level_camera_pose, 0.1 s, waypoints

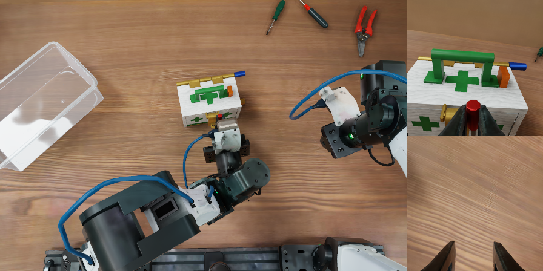R 278 640 196, -7 98 16, 92 0 39, 30. L 40 679 256, -15 15 98, 98 -8 16, 9. Camera 786, 0 95 31, 100 0 0
R570660299493598516592500539030 L510670314485515598598492516009

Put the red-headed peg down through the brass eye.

R569660299492598516592501539030 L507674314482518597598498518002
